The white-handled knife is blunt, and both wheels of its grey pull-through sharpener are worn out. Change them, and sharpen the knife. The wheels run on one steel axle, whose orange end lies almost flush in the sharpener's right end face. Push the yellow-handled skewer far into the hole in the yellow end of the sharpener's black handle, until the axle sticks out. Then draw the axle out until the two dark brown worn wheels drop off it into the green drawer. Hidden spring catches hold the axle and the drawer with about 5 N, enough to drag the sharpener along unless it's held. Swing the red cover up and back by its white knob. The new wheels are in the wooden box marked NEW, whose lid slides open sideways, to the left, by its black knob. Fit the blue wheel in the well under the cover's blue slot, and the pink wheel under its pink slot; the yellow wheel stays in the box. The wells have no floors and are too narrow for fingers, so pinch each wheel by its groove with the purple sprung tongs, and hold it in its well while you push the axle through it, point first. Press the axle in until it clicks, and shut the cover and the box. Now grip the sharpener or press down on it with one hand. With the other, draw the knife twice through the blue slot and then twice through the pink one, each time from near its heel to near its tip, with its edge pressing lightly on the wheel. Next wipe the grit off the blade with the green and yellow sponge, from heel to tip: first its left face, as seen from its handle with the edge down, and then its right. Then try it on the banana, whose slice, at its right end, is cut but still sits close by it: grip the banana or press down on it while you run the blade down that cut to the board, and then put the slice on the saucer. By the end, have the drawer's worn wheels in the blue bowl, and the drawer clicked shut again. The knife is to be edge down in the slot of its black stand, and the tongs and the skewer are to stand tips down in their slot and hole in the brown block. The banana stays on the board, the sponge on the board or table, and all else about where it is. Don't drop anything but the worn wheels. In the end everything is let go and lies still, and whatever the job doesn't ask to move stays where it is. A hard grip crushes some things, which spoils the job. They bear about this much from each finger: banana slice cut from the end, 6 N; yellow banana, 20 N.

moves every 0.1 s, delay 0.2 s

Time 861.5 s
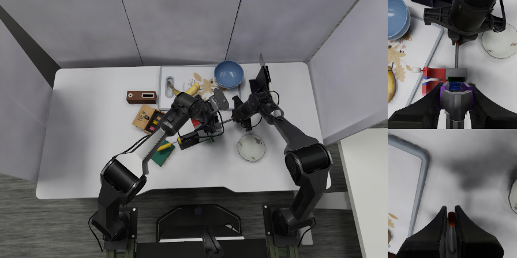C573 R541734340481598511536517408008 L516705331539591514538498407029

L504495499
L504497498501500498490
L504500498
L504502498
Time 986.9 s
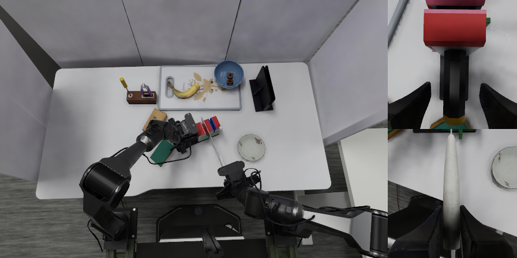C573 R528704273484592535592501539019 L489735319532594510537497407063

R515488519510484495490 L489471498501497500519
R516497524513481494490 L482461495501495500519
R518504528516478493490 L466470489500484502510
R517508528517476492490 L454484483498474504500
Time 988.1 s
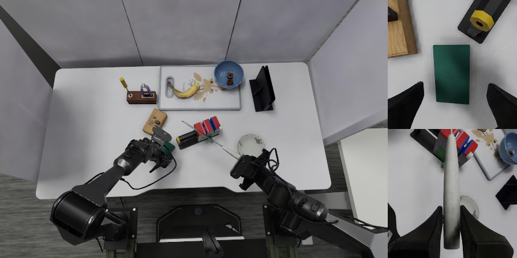C573 R540704290473578556548461578019 L464735304516597516581497441082

R502500501 L501497506503499499500
L500496506503499499500
L500495506
R502500499 L500495506
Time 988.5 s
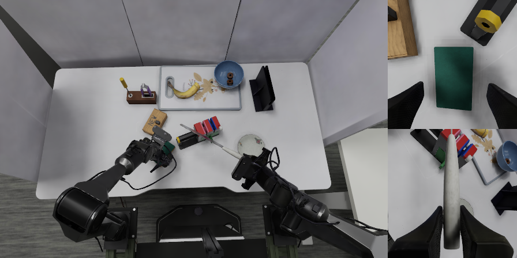C573 R540704291472577557545459579019 L464737304516597517582497442082

R502500499 L500495506
L500496506
L500495506
L500495506
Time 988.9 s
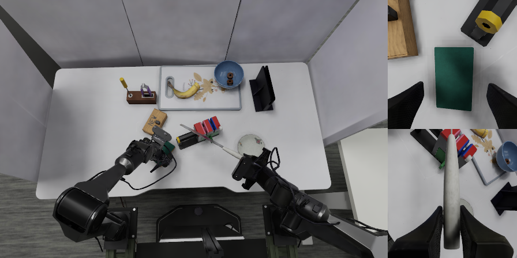C573 R541704291471577557545458579019 L464737304516597517582497442082

L500495506
L500495505
L500495505
L500495506
L500495506
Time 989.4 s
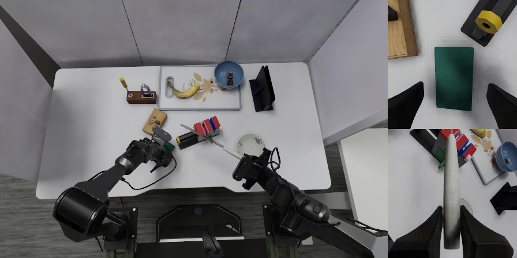C573 R541704291472577557545458579019 L464737304516597517582497442082

L500495506
L500495506
L501495506
L501496505
L500496505
L500496504
L500496504
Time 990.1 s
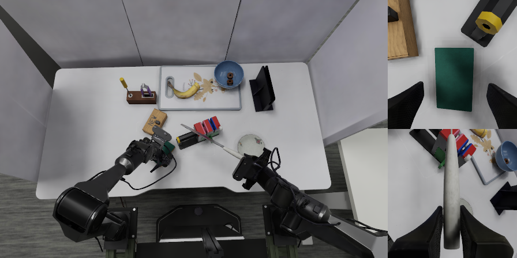C573 R541704291472577558546458579019 L464737305516597518582497442082

L500496504
L500496504
L500496504
L502502506
L503508507
L505518509502500499492
L505525510501500499492
L505524508
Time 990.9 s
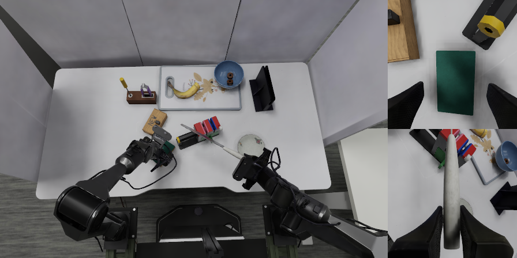C573 R541704291472577558546458579019 L464739307516597520582498443079

L504521505
L502513502
L501507500
L500503499499500500471
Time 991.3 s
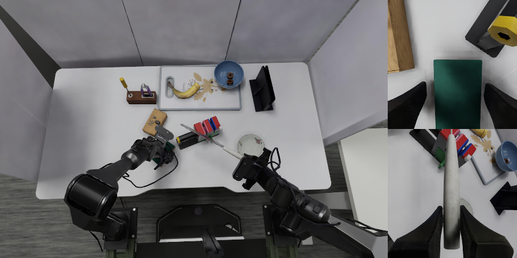C573 R541704291472577558546458579019 L466745309517596521582498442074

L500503498499500500471
L500503498499500500483
L500502498499500500495
L500502498499499500495
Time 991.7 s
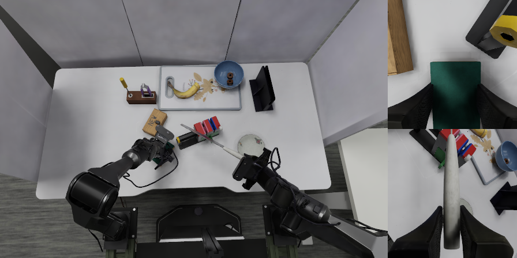C573 R541704291472577558546458579019 L466745309517596521581498442051

L500502498499499500495
L500502498499499500505
L500502498
L500494498
L500485498
L499465497
L500447498
L504438498500500499500
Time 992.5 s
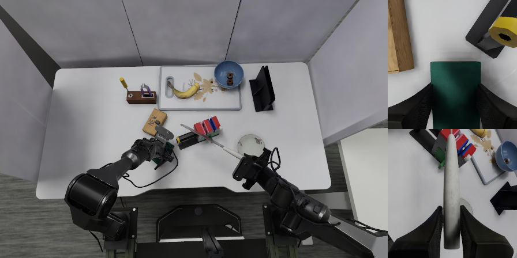C573 R541704291472577558546458579019 L466742309517596521582498443051

L508437497501500498500
L526450491505500494500
L544462486508500489500
L561474477510500482500
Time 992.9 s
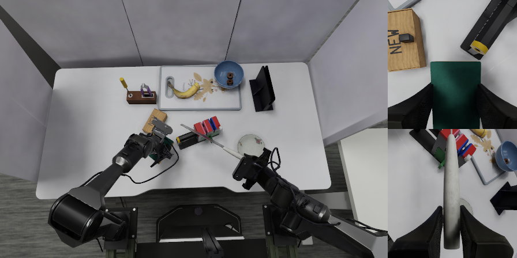C573 R541704291472577558546458579019 L470722308521595524582497442051

L571479472511500477500
L572480462508500473500
L570479455506501471500
L558478465503501475500
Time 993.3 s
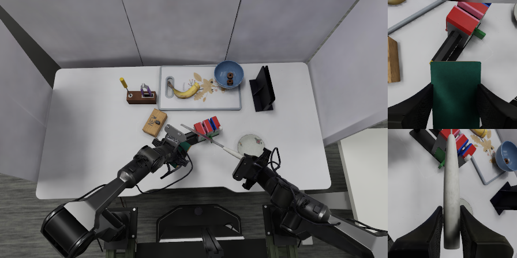C573 R541704291472577558546458579019 L493716299542584534579485440051

L548477477501501479500
L532479496501501487500
L523482508500500493500
L515487509500500496500
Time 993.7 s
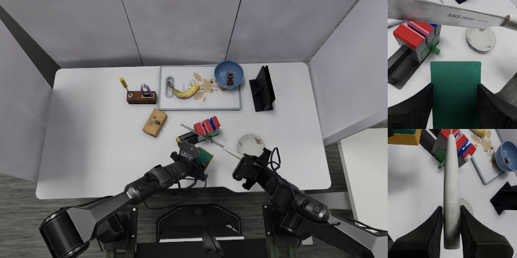C573 R541704291472577558546458579019 L507710292558574535574471439051

L509493505
L503498502
L502499501
L502498501
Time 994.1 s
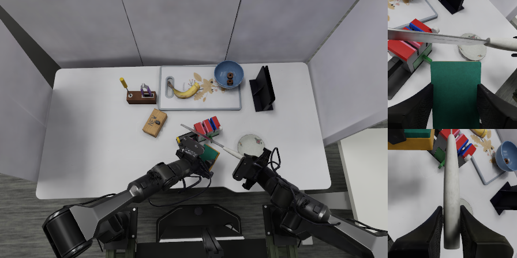C573 R541704291472577558546458579019 L509708294559572535573470439051

L502498501
L502498501
L502498501
L502498501
L502498501
L502498501
L502498501
L502498501
L502499501
hold
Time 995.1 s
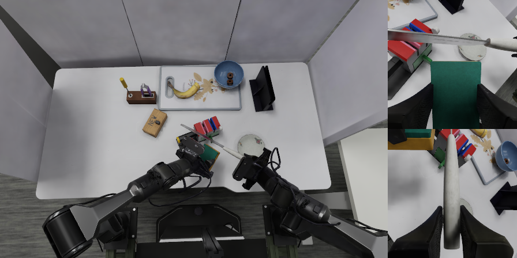C573 R541704291472577558546458579019 L509708294560572535573470439051

hold
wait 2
L503496504
L505493508
L508491512499501499500
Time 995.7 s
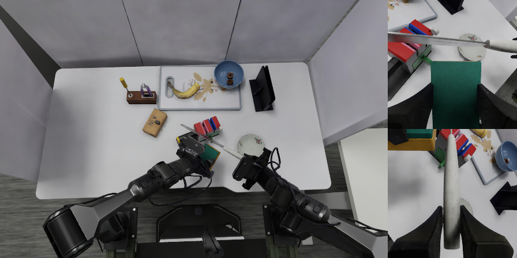C573 R541704291472577558546458579019 L510708295560572535573469439051

L509490514
L508491513
L507492512
L495493514
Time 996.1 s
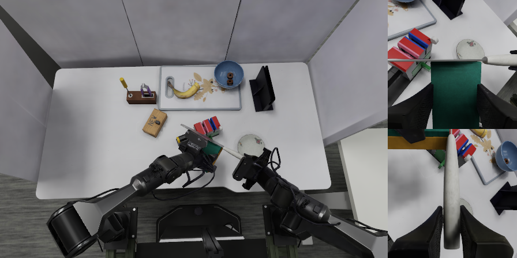C573 R541704291472577558546458578019 L513705299560573533572468439051

L485493518
L476492521
L473490521502498498500
L471489522503498497500
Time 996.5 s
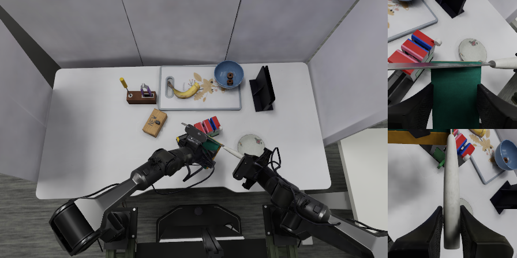C573 R541704291472576558547459578019 L509705302559574531572468438051

L471488522503498497500
L471488522503498498500
L471488522503498498500
L470488522503497498500
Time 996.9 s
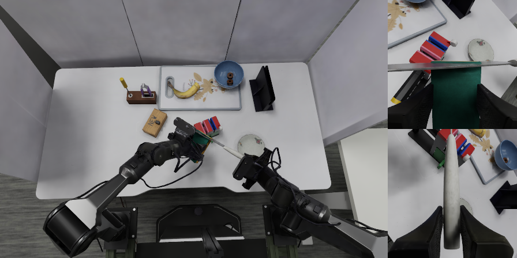C573 R541704291472576558547458578019 L500704307560574530571468437051

L470488522504497498500
L470488522504497498500
L470488522504497498500
L469488522504497498500
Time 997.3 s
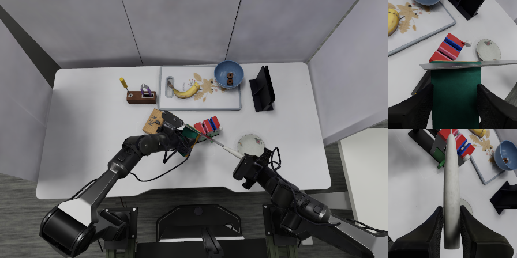C573 R541704291472576558547458578019 L489703313560574530571467438051

L468488522503498498500
L466487523503498498500
L464487523503498498500
L476484529503498499500
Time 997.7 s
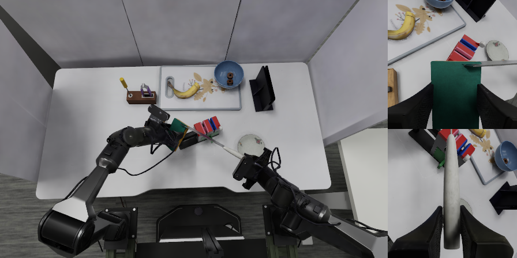C573 R541704291472576558546458578019 L480701318560574531571468437051

L489481534502498499500
R500500501499503501490 L510477538
R501500501499503502490 L523477540
R501500501499503502490 L531476540
